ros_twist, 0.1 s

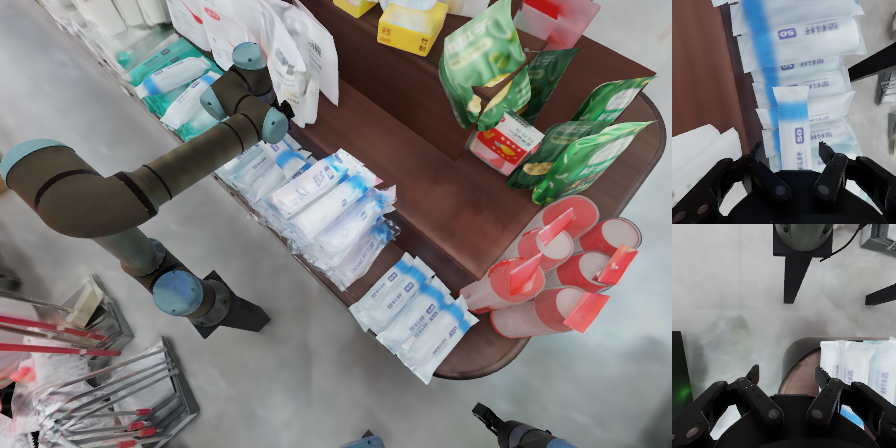R 352 -428 240, 0 0 -100, 0 100 0, 88. L 535 582 313, 0 0 -100, -99 15 0, 88. Camera 236 -54 1188, 22 29 -93, 71 -71 -5

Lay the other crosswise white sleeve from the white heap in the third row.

right_twist: {linear: {x: 0.000, y: 0.000, z: 0.000}, angular: {x: 0.00, y: 0.00, z: 0.00}}
right_gripper: {position: 0.088}
left_twist: {linear: {x: -0.005, y: 0.005, z: -0.005}, angular: {x: 0.00, y: 0.03, z: 0.01}}
left_gripper: {position: 0.088}
